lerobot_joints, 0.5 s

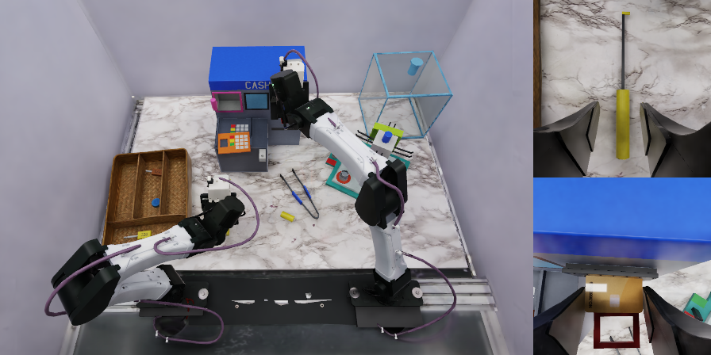R joints 35 120 118 -33 27 17, 505 -32 242, 85 5 -53, 7 -100 1, 54. L joints -50 66 26 -7 -40 -36, 242 166 80, 83 2 -56, 3 -100 1, 40. Camera -160 21 979, 49 1 -87, 0 -100 -1
{"right_j1.pos": 34.7, "right_j2.pos": 120.3, "right_j3.pos": 118.1, "right_j4.pos": -33.0, "right_j5.pos": 26.7, "right_j6.pos": 16.6, "right_grip.pos": 65, "left_j1.pos": -50.3, "left_j2.pos": 65.6, "left_j3.pos": 25.9, "left_j4.pos": -7.2, "left_j5.pos": -40.2, "left_j6.pos": -35.7, "left_grip.pos": 49}

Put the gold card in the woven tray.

{"right_j1.pos": 35.1, "right_j2.pos": 117.7, "right_j3.pos": 114.9, "right_j4.pos": -32.1, "right_j5.pos": 27.0, "right_j6.pos": 16.8, "right_grip.pos": 59, "left_j1.pos": -50.3, "left_j2.pos": 65.6, "left_j3.pos": 25.9, "left_j4.pos": -7.1, "left_j5.pos": -40.2, "left_j6.pos": -35.7, "left_grip.pos": 48}
